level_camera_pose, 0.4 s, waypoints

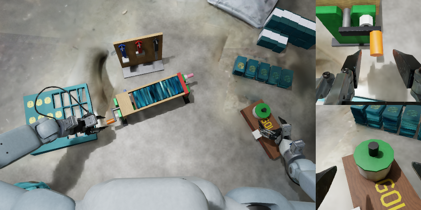R 535 1188 211, -16 56 82, 98 1 18, 101. L -253 1180 192, 60 76 23, 35 1 -94, 44. Camera 1329, 0 97 23, 100 0 0
R634797303484556582598501518101 L437795298560576523535501406044

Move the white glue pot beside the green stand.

R634797301487557581599501516101 L435792297560576523535501406045
